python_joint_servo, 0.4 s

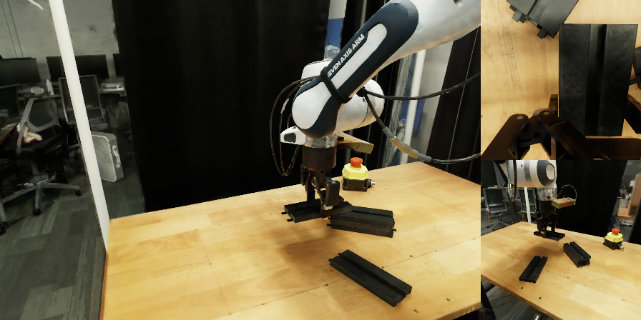R joints 13 13 -15 -125 3 136 -77, 546 -24 94, -3 -2 -100, -95 31 3, 64. Camera 88 495 480, 79 -51 -35, -55 -83 -3
arm.servo_j([0.228, 0.222, -0.267, -2.186, 0.052, 2.365, -1.339])
arm.gripper.move(0.064)

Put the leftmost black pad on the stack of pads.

arm.servo_j([0.174, 0.199, -0.328, -2.221, 0.094, 2.402, -1.215])
arm.gripper.move(0.024)
